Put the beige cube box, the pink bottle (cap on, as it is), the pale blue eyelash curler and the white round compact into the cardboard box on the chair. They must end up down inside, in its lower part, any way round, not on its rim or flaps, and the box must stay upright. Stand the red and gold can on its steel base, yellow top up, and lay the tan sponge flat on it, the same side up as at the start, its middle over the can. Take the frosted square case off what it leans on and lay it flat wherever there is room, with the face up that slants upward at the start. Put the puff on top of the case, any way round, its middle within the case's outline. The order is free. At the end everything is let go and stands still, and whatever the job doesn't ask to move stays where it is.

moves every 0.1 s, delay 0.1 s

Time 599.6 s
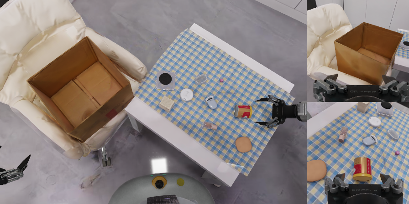C574 R603754311444580521507479597084e637624237 L388709268523559577596498473104e408674128

Re503503496
R501501498
hold
R501501498
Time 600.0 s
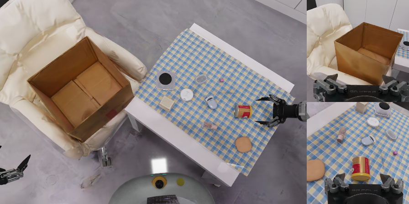C574 R603753311444580522507478597084e638625235 L388709268523559577596498473104e408674128

R501501499
R502501499
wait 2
R499504499
R497507500
R492512503500502500500
R489517504500503500500e510521493
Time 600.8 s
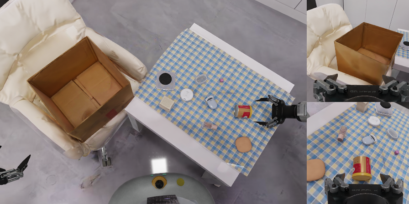C574 R603755311445580522508478597084e639627236 L388709268523559577596498473104e408674128

R485520503e511526493
R483519505
R486517506
R489517504
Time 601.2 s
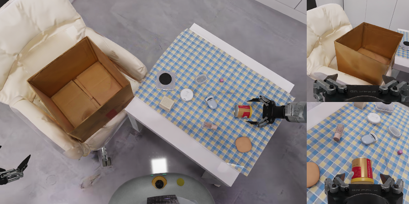C574 R597763313445580523509478597084e641635235 L388709268523559577596498473104e408674128

R494511502
R497506501
R499503502
R499502501
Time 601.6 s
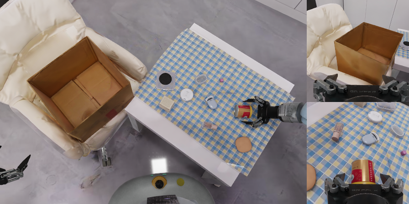C574 R594767314445580523510478597084e641638238 L388709268523559577596498473104e408674128

R500501501500501500460
R500500501500500500460
R500500500500500500460
R500500500500500500460
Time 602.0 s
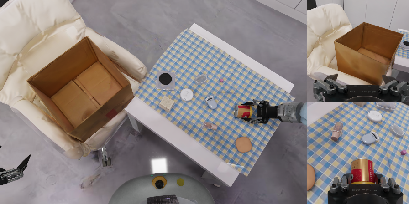C574 R594767314445580523510478597056e641638238 L388709268523559577596498473104e408674128

R500500500500500500460
R500500500500500500460
R500496500
R500492500
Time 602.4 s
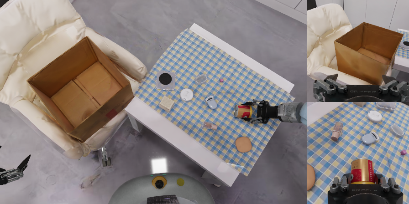C574 R594767314445580524510478597056e641637238 L388709268523559577596498473104e408674128

R499481500
R499472500
R499467502
R500467501
